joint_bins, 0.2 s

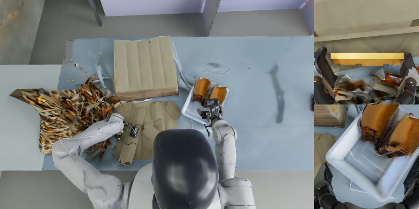R joints -88 -78 92 -126 -76 -4 64, 457 -237 212, 80 15 -59, 19 -98 1, 121. L joints 19 -37 13 -91 71 -47 -32, 352 310 7, 2 3 -100, -94 33 -1, 107. Camera 72 52 1338, 34 1 -94, 0 -100 -1

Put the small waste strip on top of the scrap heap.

128 128 128 128 128 128 128 255 127 129 128 127 127 127 127 220
